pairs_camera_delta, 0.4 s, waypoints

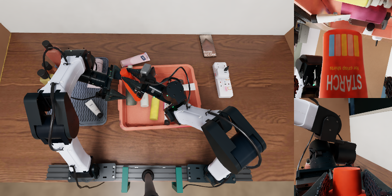R -73 -87 594, -89 -46 -4, 41 -83 37, 37. L -90 -45 667, 90 26 34, 5 -85 52, 93. Camera 802, 2 -36 -93

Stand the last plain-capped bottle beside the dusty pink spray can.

R: rotation rx=+0.1 ry=+0.1 rz=+0.0 grip=-37 | L: position x=+34 y=+15 z=+17 rotation rx=-2.2 ry=-0.9 rz=+1.6 grip=+1
